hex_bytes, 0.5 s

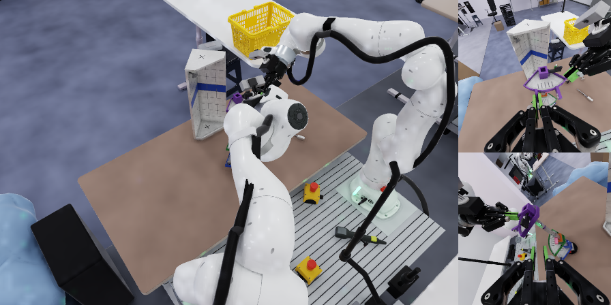R 112 854 951, -51 46 -73, -47 57 68, 22. L 42 806 823, -37 64 67, 87 -1 49, 7. Camera 1171, 0 78 63, 100 0 0

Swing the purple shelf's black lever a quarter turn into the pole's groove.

800800800800800800BD87B28068497EC811823FFF
